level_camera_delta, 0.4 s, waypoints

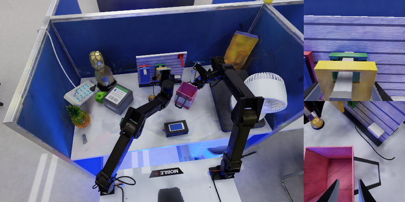R 258 769 659, -54 77 35, 55 1 83, 25. L 61 756 726, -15 2 99, 99 0 15, 64. Camera 939, 0 83 56, 100 0 0

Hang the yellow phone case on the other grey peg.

R500500500500500500501 L496513518499500500496
